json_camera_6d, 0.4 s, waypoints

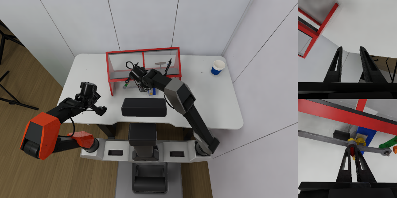R -10 -74 949, -1 0 100, 94 -34 1, 7. L -311 -12 887, 2 -17 99, -71 69 13, 33. Camera 892, -2 -48 -87
{"right": {"position": [-0.010, -0.074, 0.949], "rotation": [-0.337, -0.941, -0.005, 0.941, -0.337, 0.012], "gripper": 0.007}, "left": {"position": [-0.311, -0.012, 0.887], "rotation": [0.707, 0.700, 0.102, -0.707, 0.694, 0.133], "gripper": 0.033}}

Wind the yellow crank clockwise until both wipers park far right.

{"right": {"position": [-0.010, -0.075, 0.949], "rotation": [-0.337, -0.941, -0.005, 0.941, -0.337, 0.012], "gripper": 0.020}, "left": {"position": [-0.311, -0.012, 0.888], "rotation": [0.706, 0.701, 0.101, -0.708, 0.694, 0.133], "gripper": 0.032}}
